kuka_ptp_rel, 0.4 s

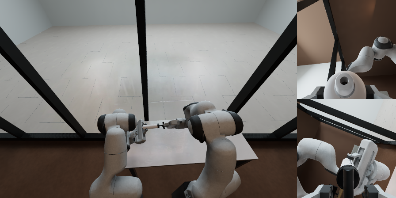R joints 22 22 -24 -137 89 79 -44, 429 -51 287, -8 100 1, 37 4 -93, 36. L joints -1 49 7 -129 -96 35 -140, 417 98 288, 6 -65 76, -100 -9 0, 34. Camera -88 78 1153, 69 -1 -72, -4 -100 -2

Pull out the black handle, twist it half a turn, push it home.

R: PTP_REL {A1 -0.05, A2 0.09, A3 0.12, A4 0.09, A5 0.06, A6 -0.16, A7 0.03}
R: GRIP(12.1)
L: GRIP(27.3)
